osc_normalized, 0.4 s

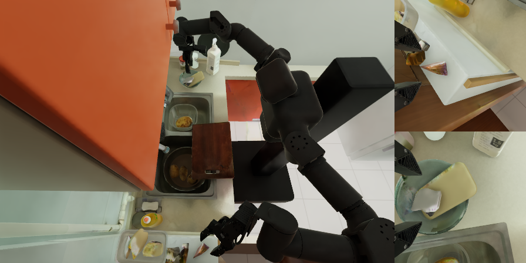R 437 -528 150, -8 -2 -100, 17 98 -4, 72. L 328 539 318, 40 35 -85, -66 75 0, 50. Camera 370 481 1120, 1 -46 -89, -100 -1 0

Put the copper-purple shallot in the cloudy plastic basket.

[0.001, 0.002, 0.000, 0.002, -0.001, 0.000, -0.35, 0.049, 0.051, -0.255, 0.000, 0.002, -0.043, 0.06]
